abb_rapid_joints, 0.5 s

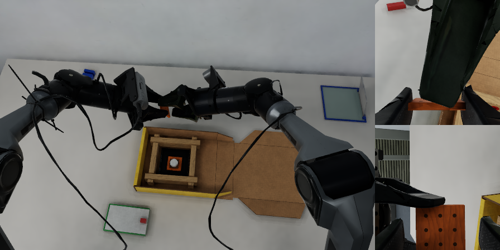R joints 20 120 -84 78 54 -29, 404 35 154, 10 89 -45, 6 -46 -89, 56. L joints -7 112 -75 -72 58 108, 400 58 156, 17 -82 -54, -97 -25 7, 37. Camera 14 -31 821, 45 3 -89, 6 -100 0
T_ROB_R: MoveAbsJ [20.1,120.3,-83.6,78.0,54.4,-29.3], vmax, fine, tool0;
T_ROB_R: g_MoveTo 56.3;
T_ROB_L: MoveAbsJ [-7.4,112.0,-74.7,-72.2,57.6,107.7], vmax, fine, tool0;
T_ROB_L: g_MoveTo 37.4;

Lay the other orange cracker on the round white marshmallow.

T_ROB_R: MoveAbsJ [21.0,120.8,-84.1,78.4,53.0,-28.9], vmax, fine, tool0;
T_ROB_R: g_MoveTo 57.2;
T_ROB_L: g_MoveTo 34.2;
